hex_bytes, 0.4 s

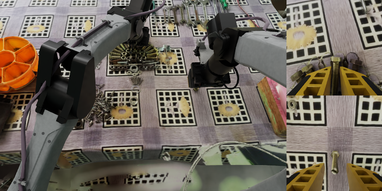R 196 492 313, -1 97 23, 100 0 6, 33. L -11 528 536, 7 81 59, 99 3 -15, 12. Camera 546, 2 88 47, 100 -3 0

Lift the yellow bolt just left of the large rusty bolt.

7FC8008078007FF7FFA2B8518067C47F78397F5FB9
